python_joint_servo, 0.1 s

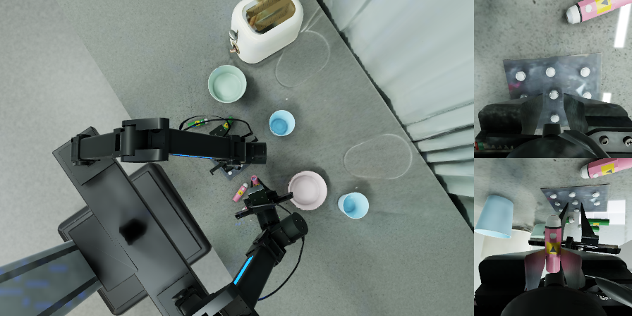R joints 3 106 44 6 -54 -61, 344 -96 124, 27 82 -50, -96 23 -13, 17. L joints -36 134 88 -42 0 -125, 337 7 19, -1 0 -100, -100 1 1, 26. Camera 304 -56 1131, 4 5 -100, 82 -58 0
right.servo_j([0.047, 1.849, 0.763, 0.103, -0.937, -1.067])
right.gripper.move(0.017)
left.servo_j([-0.626, 2.340, 1.535, -0.736, -0.008, -2.190])
left.gripper.move(0.026)

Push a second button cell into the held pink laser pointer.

right.gripper.move(0.000)
left.servo_j([-0.626, 2.340, 1.534, -0.733, -0.008, -2.190])
